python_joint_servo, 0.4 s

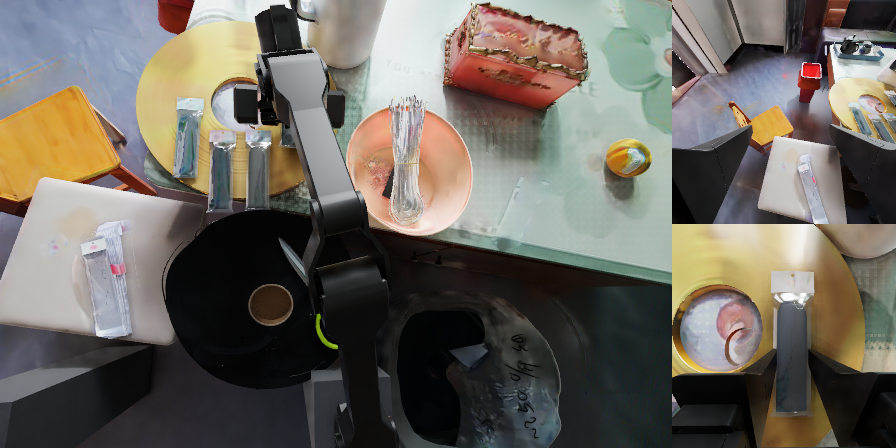R joints 13 145 130 -53 5 12, 565 -192 37, 38 0 -93, 0 -100 0, 30. L joints 1 69 74 -44 -1 1, 351 314 287, 78 2 -63, 1 -100 -2, 86. Camera 230 -192 602, 20 -14 -97, -3 -99 14
right.servo_j([0.222, 2.524, 2.264, -0.929, 0.084, 0.209])
right.gripper.move(0.030)
left.servo_j([0.022, 1.204, 1.288, -0.767, -0.010, 0.022])
left.gripper.move(0.086)

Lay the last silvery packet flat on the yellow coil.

right.servo_j([0.222, 2.530, 2.246, -0.906, 0.084, 0.209])
right.gripper.move(0.023)
